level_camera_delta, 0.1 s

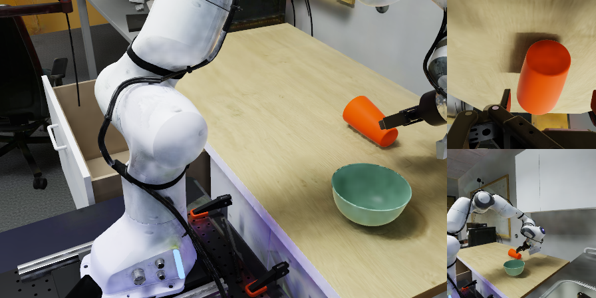R 398 566 977, -36 64 68, -89 -1 -46, 87. Camera 642, 0 55 83, 100 0 0

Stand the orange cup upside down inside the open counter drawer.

R497505503500500500501
